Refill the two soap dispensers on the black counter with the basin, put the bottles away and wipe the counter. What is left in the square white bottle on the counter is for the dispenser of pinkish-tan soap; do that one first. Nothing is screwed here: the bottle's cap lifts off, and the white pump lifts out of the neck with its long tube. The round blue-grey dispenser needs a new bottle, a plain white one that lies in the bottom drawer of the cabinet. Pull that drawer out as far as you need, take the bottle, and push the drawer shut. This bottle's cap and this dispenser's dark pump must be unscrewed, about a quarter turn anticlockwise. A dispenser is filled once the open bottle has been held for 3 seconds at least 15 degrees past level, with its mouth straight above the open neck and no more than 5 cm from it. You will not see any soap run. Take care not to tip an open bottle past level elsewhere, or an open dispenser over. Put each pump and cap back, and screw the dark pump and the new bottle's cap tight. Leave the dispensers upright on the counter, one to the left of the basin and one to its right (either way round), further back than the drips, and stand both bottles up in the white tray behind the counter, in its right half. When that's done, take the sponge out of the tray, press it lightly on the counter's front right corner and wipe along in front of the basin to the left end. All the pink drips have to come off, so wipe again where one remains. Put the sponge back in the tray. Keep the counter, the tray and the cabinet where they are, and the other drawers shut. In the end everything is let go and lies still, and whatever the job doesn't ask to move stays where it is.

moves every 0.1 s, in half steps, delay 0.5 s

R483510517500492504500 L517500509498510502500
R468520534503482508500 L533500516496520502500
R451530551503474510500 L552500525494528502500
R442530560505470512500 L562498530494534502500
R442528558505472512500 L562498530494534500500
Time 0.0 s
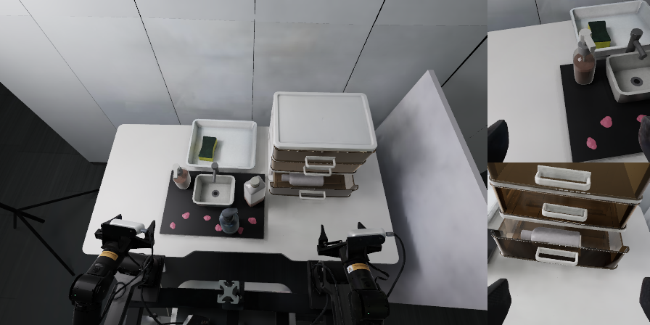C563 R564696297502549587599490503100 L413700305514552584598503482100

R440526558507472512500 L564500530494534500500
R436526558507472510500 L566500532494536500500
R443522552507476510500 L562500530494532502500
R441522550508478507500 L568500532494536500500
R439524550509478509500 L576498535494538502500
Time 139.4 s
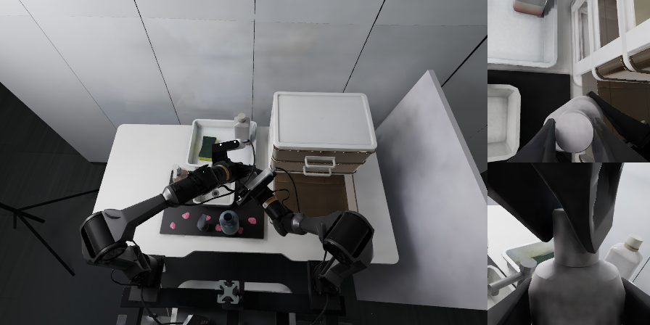C563 R493710348444515582576469557060 L490702346536578551592461495026

R498496500
R498496500 L500502500502504500490
R500496500 L500502500504510502490
R498496500 L500502500506514502490
R498494500 L500500500508518499490
R498492500 L498498502508518499490
R498494500 L498498502506518498490
R498494500 L498498502506516500490
R498494500 L498498500506516500490
R498496500 L498498500506516500490
R498496500 L498498500506516498490
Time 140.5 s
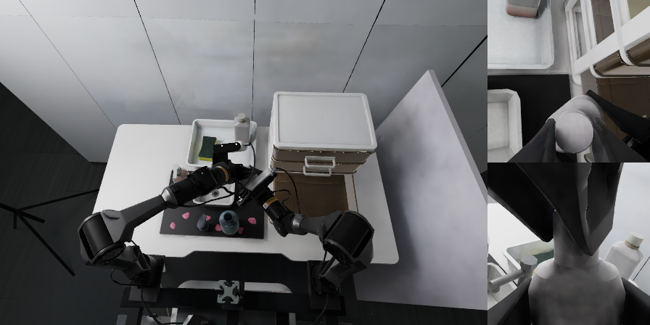C563 R493711348444515582576469557060 L491702346539577551592463486026

R498496500 L498498502508518497490
L496498502508520499490
L496498502512528499490
L498498500516534499490
L498498500518540499490
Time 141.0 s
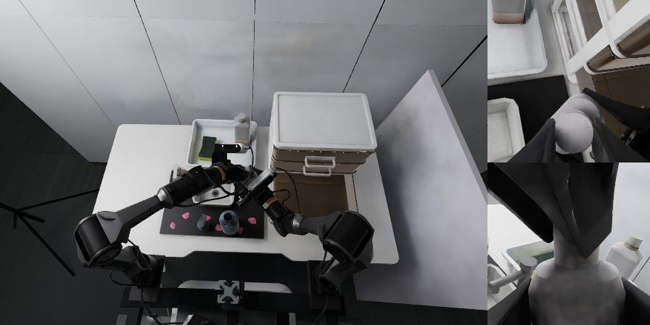C563 R493710348444515582576469557060 L491702346545575549589464473026

L498498500518542501490
L498498500518544501490
L498498498518544501490
L498498498520544501490
L498498498518546501490
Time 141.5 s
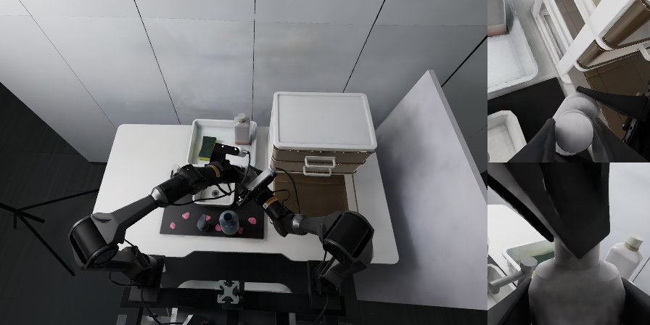C563 R493710348444515582576469557060 L491702346555571545582466454026

L498498496518546501490
L500500496518546501490
R502504500 L502500496518548501490
R504504502 L502500496518548499490
R504504502 L502500496518548499490
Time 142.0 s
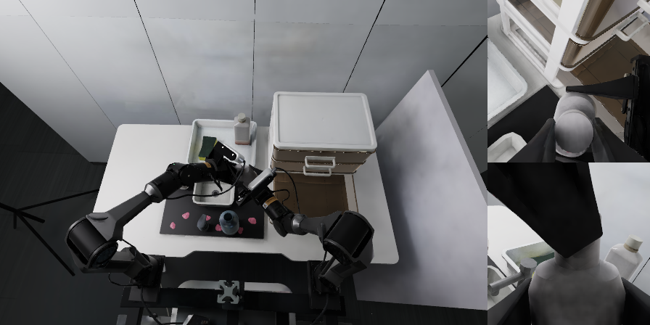C563 R493710348444514582576469557060 L491701346567565536564474427026

R504504502 L502500498518548499490
R504504502 L502500496518550501490
R502504500 L502500496518550501490
R502504500 L500498496518548501490
L498498498520546499490
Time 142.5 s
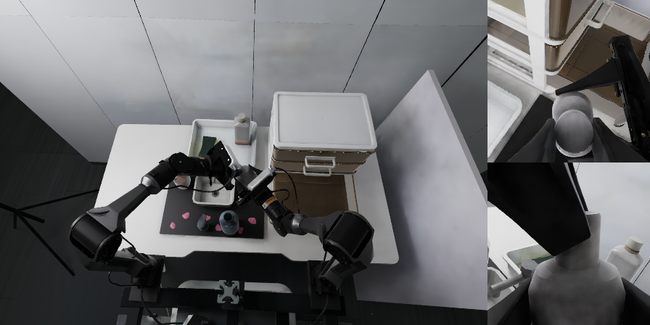C563 R492709348444514582576469557060 L491701345576561522538485409026

L498500498518540499490
R498502496 L500500500500500500490
R496504496 L500500500500500500490
R496502496
hold
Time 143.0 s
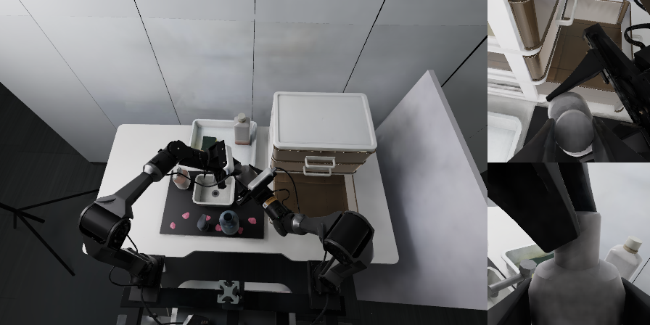C563 R493709348445514582576469557060 L491701346580560505511494401027

hold
R498502498500500500526
R498502498500500500526
R498502498500500500522
R510520505494504496500 L500486500
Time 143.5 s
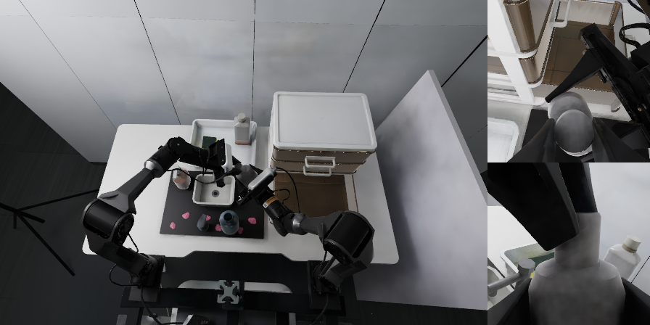C563 R493710348445514582576469557060 L491701346581559501507493401027

R514528507492506495500 L502478502
R512526507492506495500 L502480502
R512526505492504495500 L502480502
R510524505492504497500 L502482502
R508518503494502496500 L502486502
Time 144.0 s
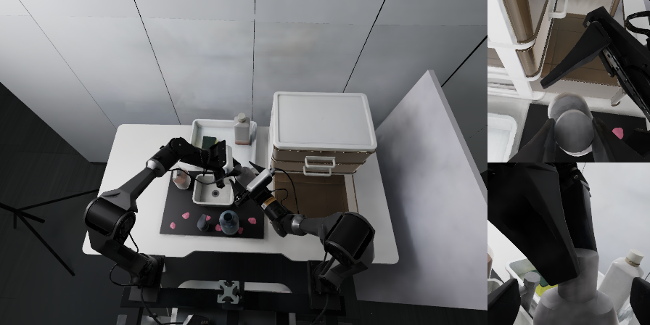C563 R491706347442509581575468558085 L491704346579561500506492401027

R519512481 L502490502
R530504460 L502494502
R538494443
R540482437
R542488431500502504500 L499502518498492506490
R543496427496504506500 L498504538497484510490
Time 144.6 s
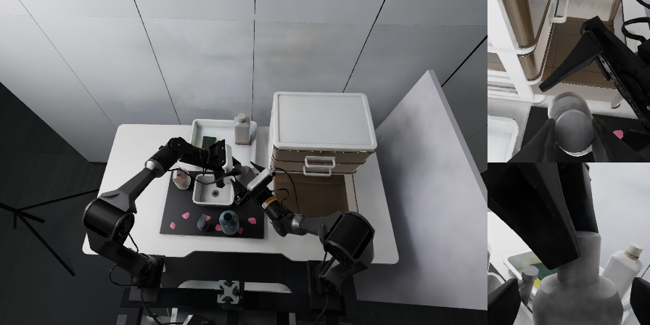C563 R492708347443512581576469557085 L491702346580560501507493400027

R533498446498504506500 L498506536495484510490
R531508450495508508500 L497518548493478516490
R529520446489512509500 L498526558491474521490
R529524448487512511500 L498526560491474523490
R533532450483516511484 L496526566491470523490
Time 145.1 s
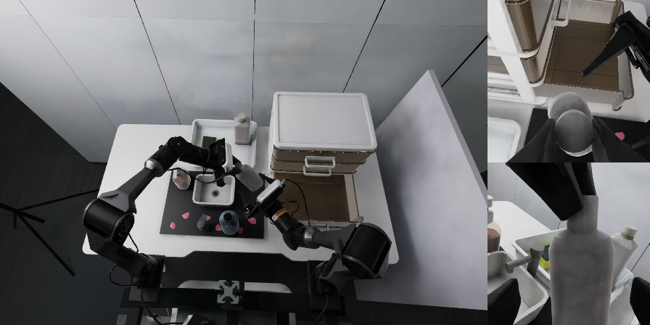C563 R500710336444517581576470558085 L491701347580560503508493401027

R531536448481518511484 L497524572491466523490
R525532456485516509491 L498524560493472520490
R531540458482518507475 L496524562493470520490
R531546454480518507476 L496524566495468520490
R527542458482516507487 L496522560495470518490
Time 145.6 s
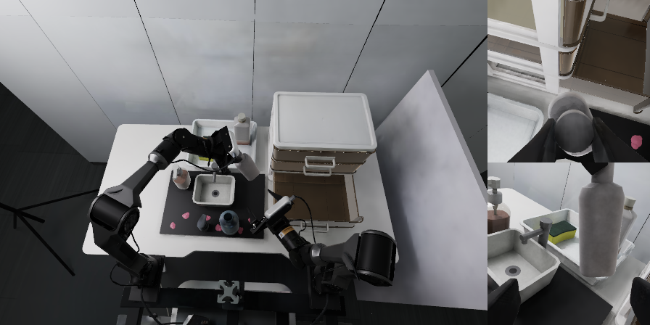C563 R506716324449523583580478556081 L491701358573567513524492403027

R534546460480522505471 L494524559495470518490
R536550460480524505472 L492526557495468520490
R536550460480522505485 L493526551495470518490
R536556470478528505480 L491532551495468520490
R533558480478528505481 L491536551497470518490
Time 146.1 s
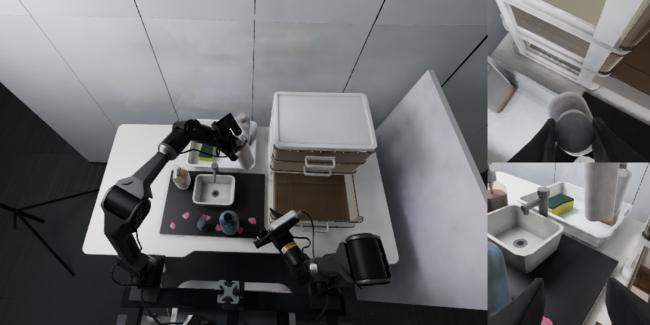C563 R511725314457533584587490549046 L490703371561576524545492411027

R527552486480526503494 L491534545497472518490
R524544494484524503500 L492530535499478514490
R520534503488522501500 L494526524499484512490
R516528505492518501500 L495520518501488510490
R514524507494516500500 L497518516501492510490
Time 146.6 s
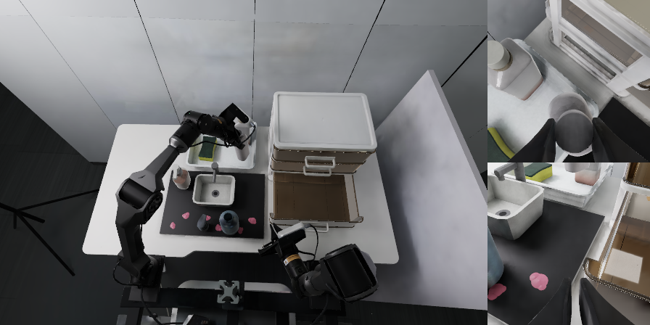C563 R519735307470544585594498534003 L489705382547582533563495423027

R510520505494514500500 L497516514501492508490
R504512504496508500500 L497514510503496508490
R504510502498506500500 L496512506502498506490
R504510504498508500500 L496510504502500506490
R506514506496510500500 L496510504502500506490
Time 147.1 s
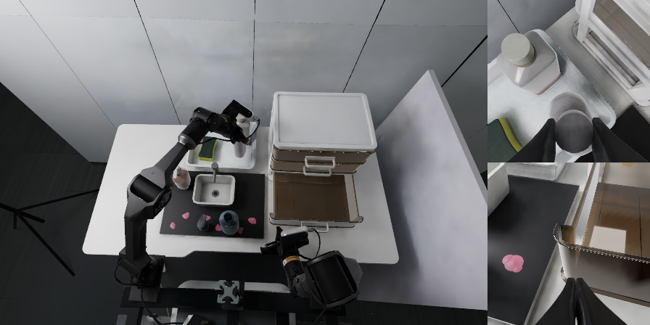C563 R524743306483551584598500519000 L489709388537585537573498432027

R506514506496510500500 L496510504502500506490
R504510504498506500500 L498508504
R498506500 L500506502
R494502498 L500504502
R494502498
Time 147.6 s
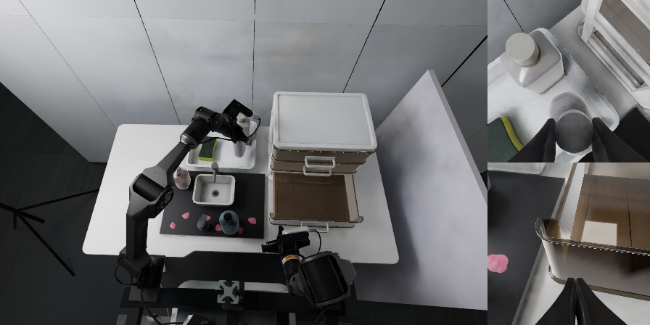C563 R526745307490553584599501512000 L488710389535586538575498433027

R494500498
R494500498
R496500500
R496500500
hold
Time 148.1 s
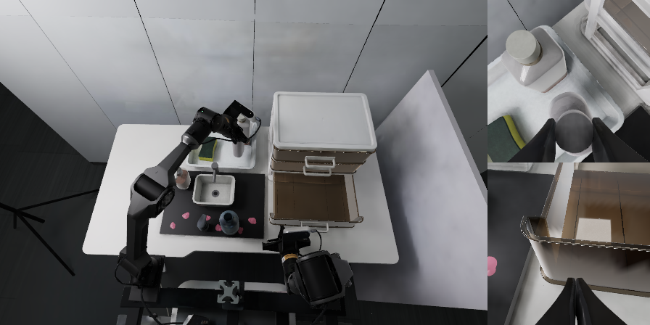C563 R528747308493554584600501507000 L488711389533586538575501433027

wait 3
R501500512 L500518500500498500490
R500500524 L500536500
R498498536 L500552500
R497498544 L502556498498498500490
R502496558504502502500 L502546498
R504492568506504502500 L504538498
R505490576508506501500 L502534498
R503488580508506501500 L502534498
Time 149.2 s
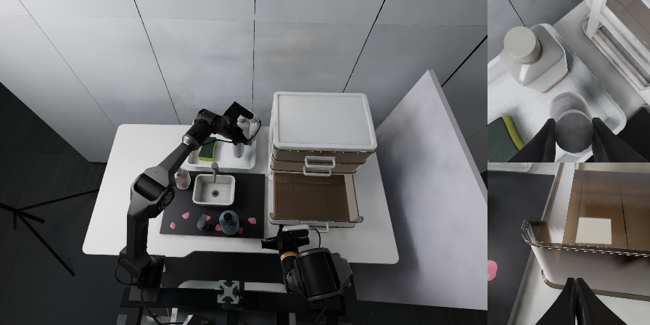C563 R527747310494555583600501507000 L488715389533586538575501434027

R501488582510506499500 L502524498
R499486582510504499500 L502516498
R499486584510504499500 L502508496
R499486584510504499500 L502506496
R499486584510504499500 L502506496
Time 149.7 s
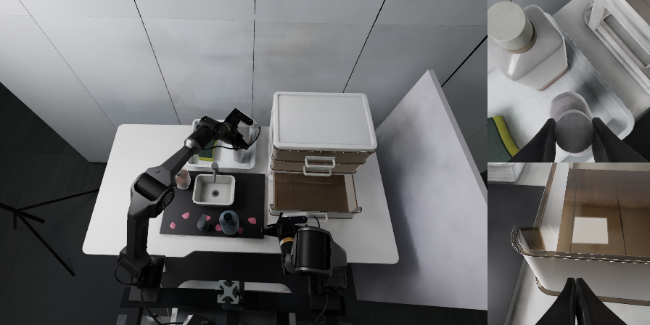C563 R528748322497556583600501503000 L488723389532586539576501435027

R501486582510504499500 L502504496
R500488556506502500500 L502502498
R499490550506502500500
R499494546504504500500
R499494546
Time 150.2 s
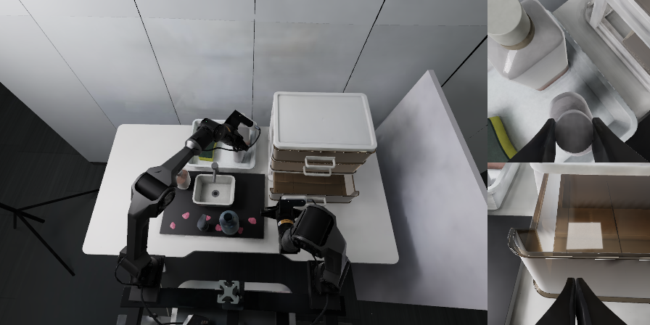C563 R529748338502553585600500498000 L488725389532586539576501435027

R499494540
R498494534
R496494528
R495496522
R495496518
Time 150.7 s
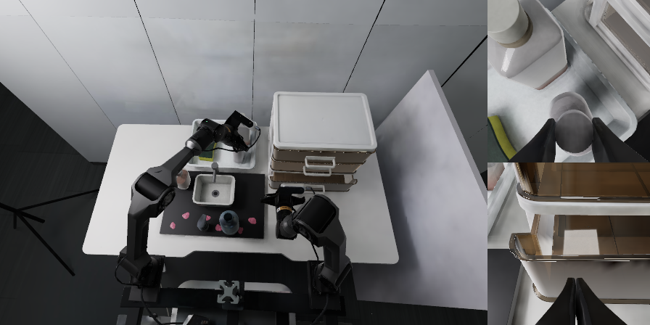C563 R530747350505551586600500494000 L488725389532587538576500435026

R497494518
R497494520
R497494522
R497494516
R497494510
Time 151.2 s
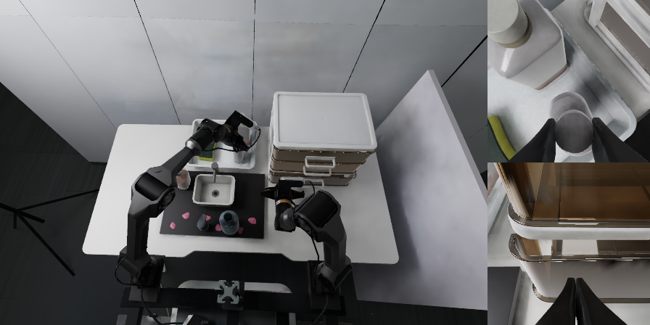C563 R530747355506551586600500494000 L488725389533587538576500435026

R497492510
R497492510
R497492508
R497492508
R499492508
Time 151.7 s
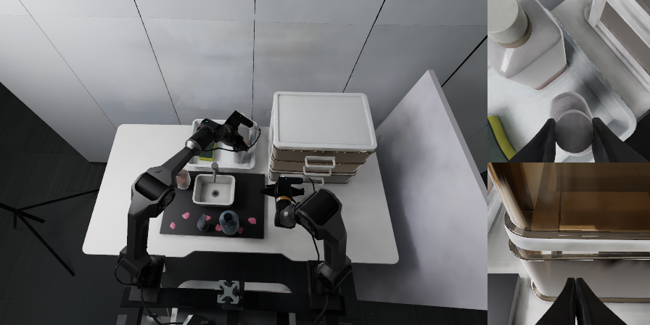C563 R530747358505551586600500494000 L488725389532587538576500435026

R498492506
R498494504
R498494504
R498494502
R498494502
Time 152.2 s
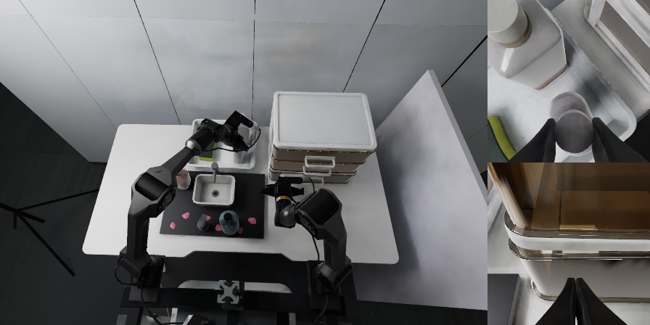C563 R530748358505552586600500494000 L488725389532587538576500435026

R500496502
R500496502
R500496502
R500496502
R500496502
R500496502
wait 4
R499486480 L500500500500500500530
R497476458 L500500500500500500530
R494470436500494500500 L500500500500500500524
R495480414494486498500 L500502498500500500505
R488496411490472497514 L491482489
R481504417490460497513 L485464479
R471510428490454497524 L476450467
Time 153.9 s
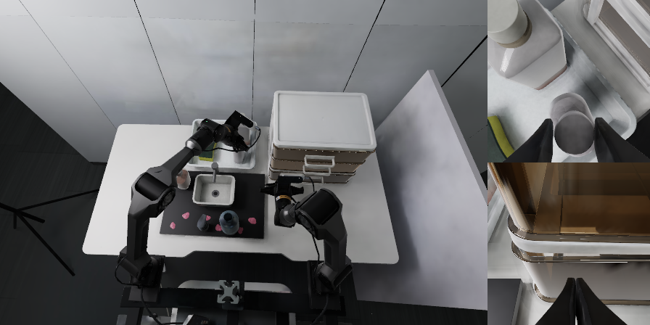C563 R529745359504549587600501494000 L488725389533586538576500435040

R464514432492448497516 L469448460
R466516438492450497524 L460468440494500504500
R470520442492454497517 L453488425492502506500
R481520451492464497509 L457502429492502506500
R483520453492466497517 L463514428494504504500
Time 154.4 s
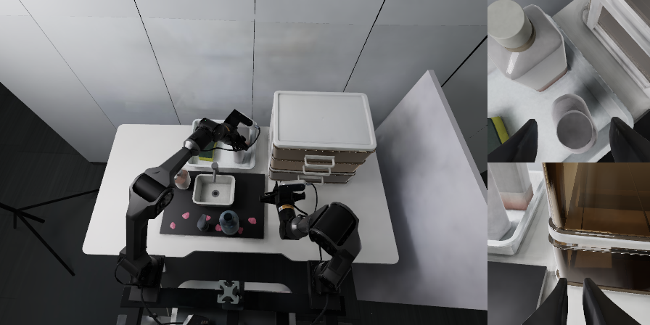C563 R526737348491545589600502509015 L488721388534585540576501435054

R483520453492466495516 L467522426
R485522453492468495508 L469524428
R483522451492468495517 L469528426500504502505
R485522451492468495516 L467530426500504500505
R485522451492466493508 L467532424
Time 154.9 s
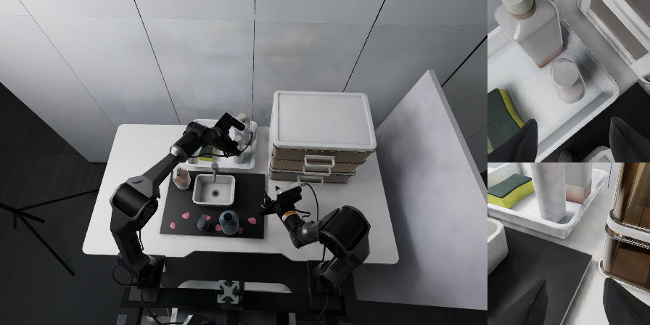C563 R518735340464544582592503539047 L480714377533586539575500434054

R483522451492466493515 L467534422500504500500
R483524449492466493515 L467534422
R483526449490466493508 L467536422500504500500
R483526451492466493506 L467538422500506500500
R483526451492466493505 L465538420
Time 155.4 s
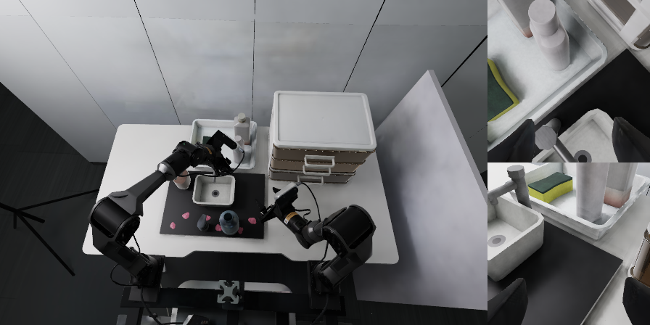C563 R512735335446542573581502559074 L474718362534586538574501433059

R481524455494466492500 L465538420500504500500
R479524457494466494500 L465538422500504500505
R479526459492466495500 L465540422500504498505
R481528459492468493500 L463540424500504498500
R481528459492468493500 L463542422500506498500
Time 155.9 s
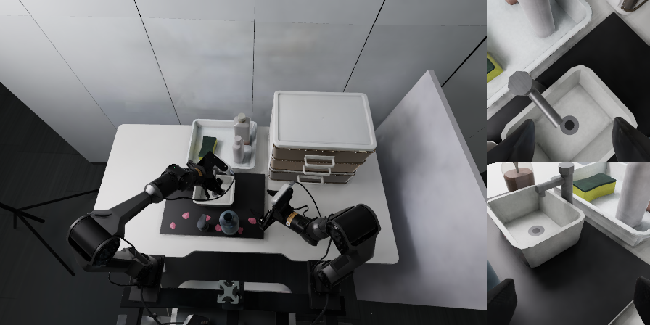C563 R507734329431542559565501576092 L467723346535586537572501430059

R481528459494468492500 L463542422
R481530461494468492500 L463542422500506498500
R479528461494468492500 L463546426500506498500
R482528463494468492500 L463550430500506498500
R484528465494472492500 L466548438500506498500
